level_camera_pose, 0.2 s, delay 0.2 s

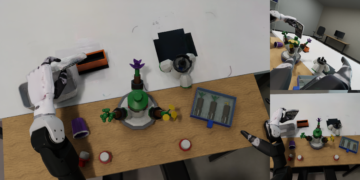R 319 785 208, -83 -5 56, 54 -33 77, 92, tips 1 72 171, 2 176 175, -12 94 122, -29 102 125, -46 105 121. L -210 787 366, 39 59 71, -44 -55 71, 21, tips -2 108 157, -3 155 162, 11 110 106, 31 106 108, 49 108 108. Camera 1005, 0 94 35, 100 0 0
R580696302417495556554467577092t500500500i500500500m500500500r500500500l500500500 L448697341539559571456445571021t500500500i500500500m500500500r500500500l500500500

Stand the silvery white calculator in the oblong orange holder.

L451692354559558556455466583000i500499500
